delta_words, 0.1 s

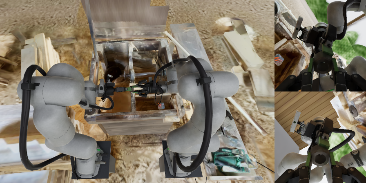R -31 894 541, -100 0 -7, 3 87 -50, 38. L -60 893 541, 100 0 7, 3 -86 -50, 38. Camera 1224, -1 86 50, 100 1 0

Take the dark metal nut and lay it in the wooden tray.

R right 0 tipaway 0 close 38 L right 0 close 38
